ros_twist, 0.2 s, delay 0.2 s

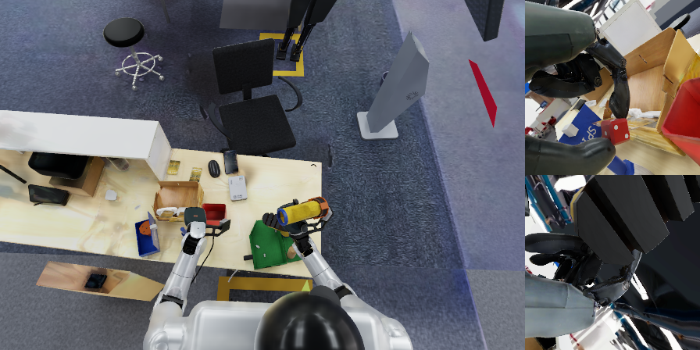R 370 -96 424, -31 10 95, 93 25 28, 54, tips 23 86 132, 2 163 142, -23 94 76, -48 99 82, -69 120 74. L 425 294 143, 3 24 -97, -99 -11 -6, 18, tips 20 -65 80, 9 -131 135, -18 -101 65, -33 -120 76, -54 -128 64. Camera 46 55 1357, 45 -2 -89, -1 -100 2

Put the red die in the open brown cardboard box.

right_twist: {linear: {x: 0.000, y: 0.000, z: 0.000}, angular: {x: 0.00, y: 0.00, z: 0.00}}
right_gripper: {position: 0.005}
right_thumb: {thumb_x: 0.000, thumb_y: 0.000, thumb_z: 0.000}
right_index: {index_x: 0.000, index_y: 0.000, index_z: 0.000}
right_middle: {middle_x: 0.000, middle_y: 0.000, middle_z: 0.000}
right_ring: {ring_x: 0.000, ring_y: 0.000, ring_z: 0.000}
right_little: {little_x: 0.000, little_y: 0.000, little_z: 0.000}
left_twist: {linear: {x: 0.163, y: 0.115, z: -0.015}, angular: {x: -0.17, y: -0.30, z: 0.41}}
left_gripper: {position: 0.000}
left_thumb: {thumb_x: 0.000, thumb_y: 0.000, thumb_z: 0.000}
left_index: {index_x: 0.000, index_y: 0.000, index_z: 0.000}
left_middle: {middle_x: 0.000, middle_y: 0.000, middle_z: 0.000}
left_ring: {ring_x: 0.000, ring_y: 0.000, ring_z: 0.000}
left_little: {little_x: 0.000, little_y: 0.000, little_z: 0.000}
